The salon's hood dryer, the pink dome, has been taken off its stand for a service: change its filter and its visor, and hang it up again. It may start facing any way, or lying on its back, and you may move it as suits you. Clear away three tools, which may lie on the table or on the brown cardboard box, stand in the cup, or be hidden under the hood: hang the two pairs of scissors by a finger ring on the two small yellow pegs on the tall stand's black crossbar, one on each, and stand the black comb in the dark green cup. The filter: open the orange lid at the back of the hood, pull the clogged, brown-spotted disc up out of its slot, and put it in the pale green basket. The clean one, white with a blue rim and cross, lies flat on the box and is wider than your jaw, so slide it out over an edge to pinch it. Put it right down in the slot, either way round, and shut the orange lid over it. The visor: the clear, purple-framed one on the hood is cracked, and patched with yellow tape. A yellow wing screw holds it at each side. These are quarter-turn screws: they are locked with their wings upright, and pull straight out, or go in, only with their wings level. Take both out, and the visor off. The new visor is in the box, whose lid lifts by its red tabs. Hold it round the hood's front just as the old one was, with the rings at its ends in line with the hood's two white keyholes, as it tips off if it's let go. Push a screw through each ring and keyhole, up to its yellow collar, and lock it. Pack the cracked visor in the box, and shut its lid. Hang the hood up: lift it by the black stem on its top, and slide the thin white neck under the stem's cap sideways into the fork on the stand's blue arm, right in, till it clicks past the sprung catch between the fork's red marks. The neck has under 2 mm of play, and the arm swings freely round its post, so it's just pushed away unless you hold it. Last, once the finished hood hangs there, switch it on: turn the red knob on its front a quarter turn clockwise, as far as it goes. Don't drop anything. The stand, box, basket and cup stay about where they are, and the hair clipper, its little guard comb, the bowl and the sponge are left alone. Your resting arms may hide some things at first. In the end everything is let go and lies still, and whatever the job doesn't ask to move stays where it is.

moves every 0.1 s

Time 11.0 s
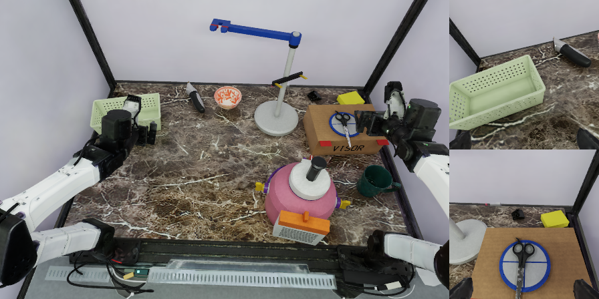C557 R612658389493543590600506506091 L429667387500544590597520491092

R499502502496500500491
R498505504491501501491
R497508507484501501481
R495504511480502501487
R494503511477502500479
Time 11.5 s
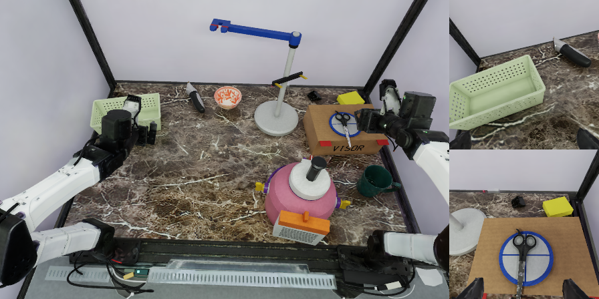C557 R611661392492556582600507505069 L429667387500544590597520491092

R494508508474503500487
R495514504472504499477
R495517501470504498485
R495517500470504497486
R495517499470504496495
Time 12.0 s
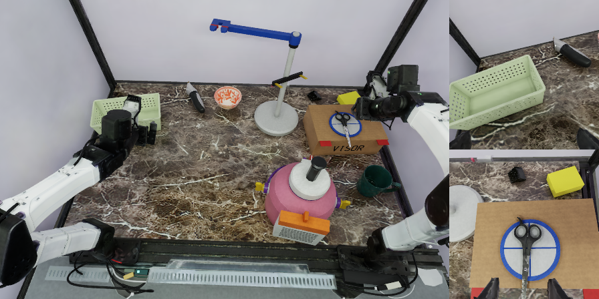C557 R608666398494579561600507501042 L429667387500544590597520491092

R497516496472505495500
R498516494474504495500
R499514491478504495500
R501512491482504495500
R501511492487503496500
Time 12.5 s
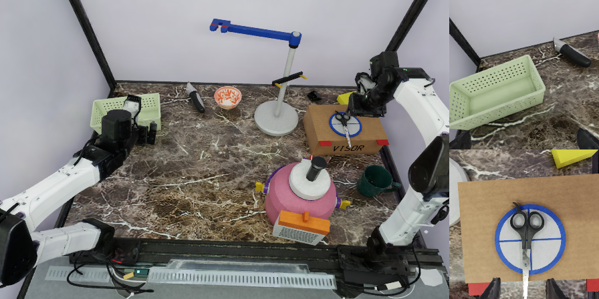C557 R607672399499593538600503497040 L429667387500544590597520491092

R501509494492502497500
R501507497496502498500
R500505499
R500506501
R500509502
R500512503
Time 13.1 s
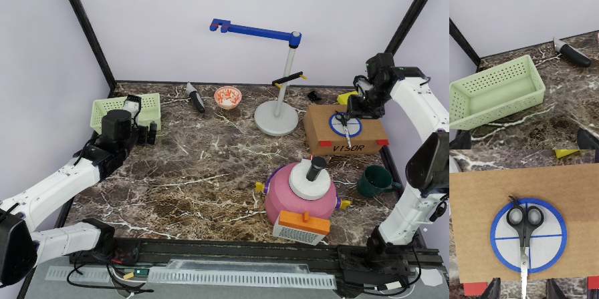C557 R608675399500594533600501496040 L429667387500544590597520491092

R500511502
R499507502
R500504502
R500502502
R500502501
R500503501
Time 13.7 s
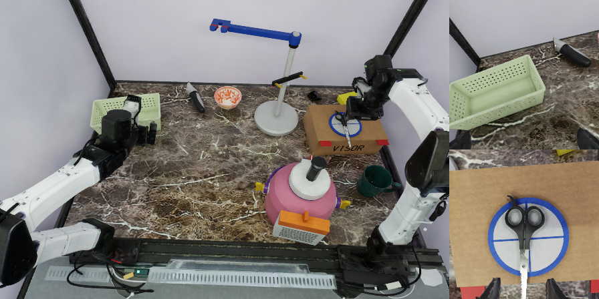C557 R608677399500594533600501495040 L429667387500544590597520491092

R499502501
R499502501
hold
hold
hold
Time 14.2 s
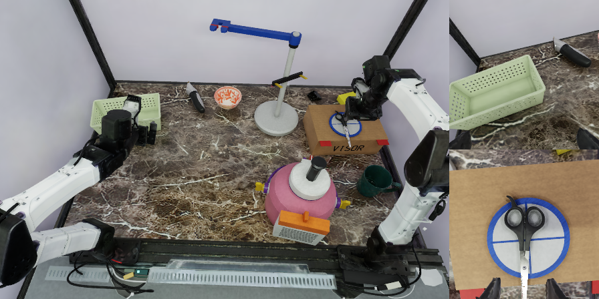C557 R608677399501595532600501494040 L429667387500544590597520491092

hold
R500511503
R501522507
R501530509
R501531511
R501523512
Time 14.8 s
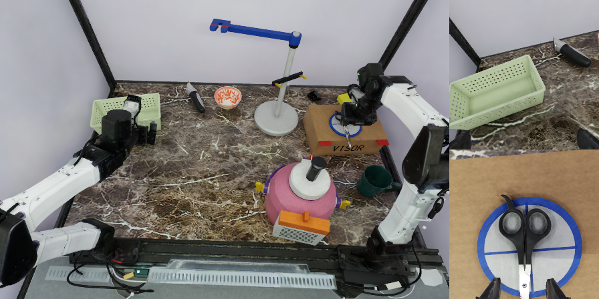C557 R608685400501595531600500494040 L429667387500544590597520491092

R501516511
R502513510503499501500
R502513509
R502510506
R501506504
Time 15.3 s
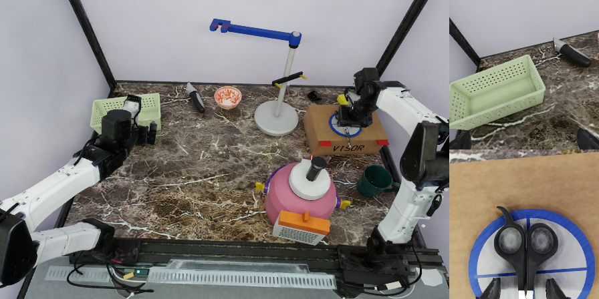C557 R607691404501594533600500494040 L429667387500544590597520491092

R500503502
R501503501
R501503500499499500460
R501503499499499500460
R500503499499499500478
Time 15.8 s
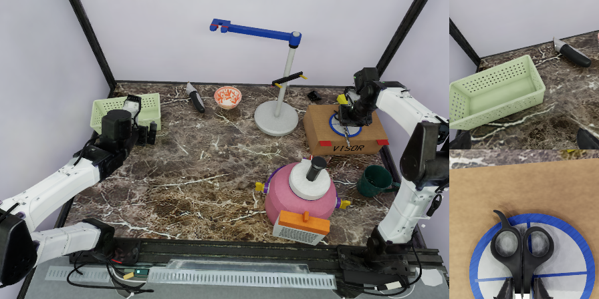C557 R607691404501594534600501494018 L429667387500544590597520491092

R500503498499499500484
R500503499499499500484
R500503499499499500484
R500494499
R501485499
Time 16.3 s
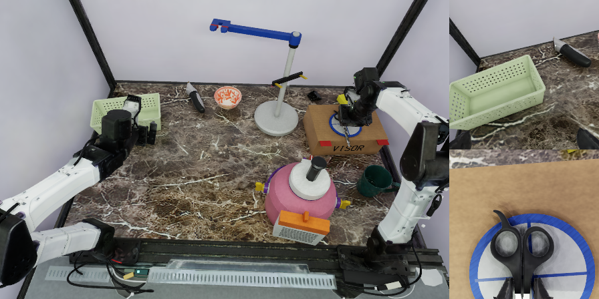C557 R607691404501594534600500495018 L429667387500544590597520491092

R501474499
R501463499
R501455499
R501452499
R501464497
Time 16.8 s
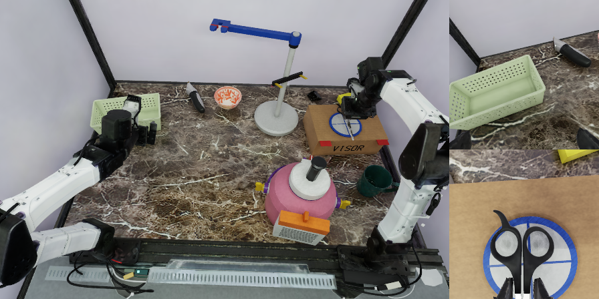C557 R607682405501594533600500496018 L429667387500544590597520491092

R501477495
R501486495
R501489497
R501487499
R501486501
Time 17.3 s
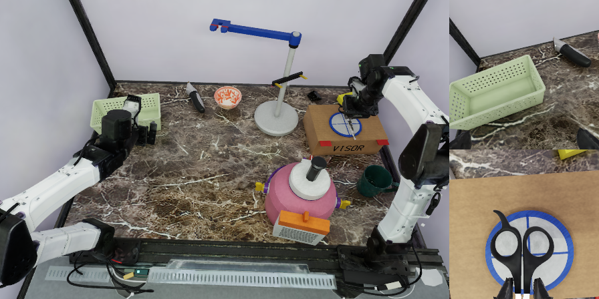C557 R607680404501595531600500496018 L429667387500544590597520491092

R501486502
R501489502
R501493500
R501496499
R501496499
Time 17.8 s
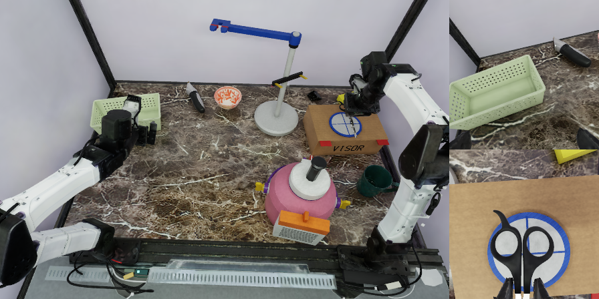C557 R608678404501595532600500495018 L429667387500544590597520491092

R500496500
R500496500
R500496500
R500497500
R500497500
R500497500
R500497500
R500498500
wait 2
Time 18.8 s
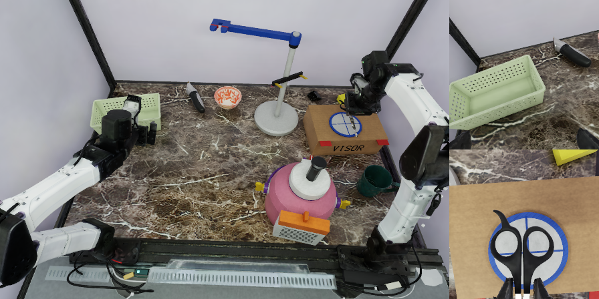C557 R608677404501594533600500495018 L429667387500544590597520491092

hold
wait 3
R496500502503499502490
R493498504507497503490
R487495506513494505490
R482490510519492507490
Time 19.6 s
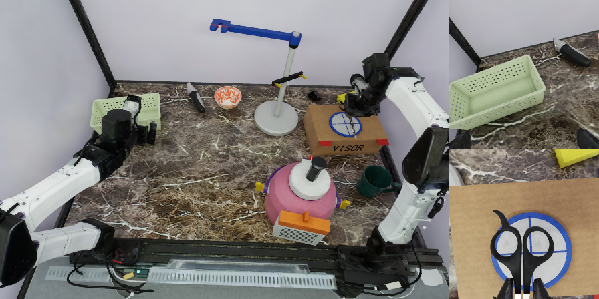C557 R607677404500593536600502496018 L429667387500544590597520491092

R477486514524490508490
R474484519527488508490
R473483521528487507490
R472483523529486507490
R470482523530486506490
